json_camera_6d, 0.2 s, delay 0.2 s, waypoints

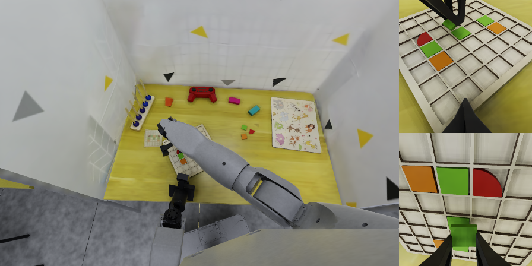R -46 65 909, 32 42 85, -42 -75 52, 24. L -57 195 866, 18 -53 83, 98 19 -9, 0. Base. Head -17 64. Camera 886, -1 -44 -90
{"right": {"position": [-0.046, 0.065, 0.909], "rotation": [-0.852, 0.519, 0.063, -0.417, -0.747, 0.518], "gripper": 0.024}, "left": {"position": [-0.057, 0.195, 0.866], "rotation": [0.107, -0.825, -0.555, 0.977, 0.190, -0.094], "gripper": 0.000}, "base": [0.000, 0.000, 0.000], "head": [-0.305, 1.125]}

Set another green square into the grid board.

{"right": {"position": [-0.062, 0.077, 0.914], "rotation": [-0.841, 0.539, 0.043, -0.437, -0.725, 0.532], "gripper": 0.022}, "left": {"position": [-0.058, 0.199, 0.866], "rotation": [0.113, -0.831, -0.545, 0.977, 0.192, -0.090], "gripper": 0.000}, "base": [0.000, 0.000, -0.001], "head": [-0.305, 1.126]}
